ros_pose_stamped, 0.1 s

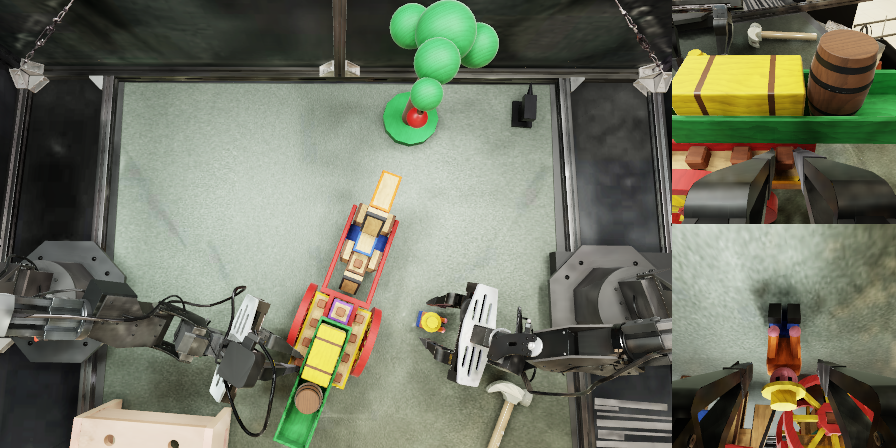R -31 -157 47, 12 48 -87, -97 24 -1, 53. L -89 64 102, -30 -82 -49, -94 34 -1, 11. Camera 14 -3 861, 15 1 -99, 1 -100 0
right_pose: {position: {x: -0.0306, y: -0.1567, z: 0.0473}, orientation: {x: -0.597, y: 0.759, z: 0.157, w: 0.205}}
right_gripper: {position: 0.0525}
left_pose: {position: {x: -0.0887, y: 0.0635, z: 0.1025}, orientation: {x: 0.494, y: -0.709, z: 0.290, w: 0.411}}
left_gripper: {position: 0.0111}

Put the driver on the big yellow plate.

right_pose: {position: {x: -0.0308, y: -0.1584, z: 0.0402}, orientation: {x: -0.598, y: 0.759, z: 0.157, w: 0.205}}
right_gripper: {position: 0.0528}
left_gripper: {position: 0.0000}
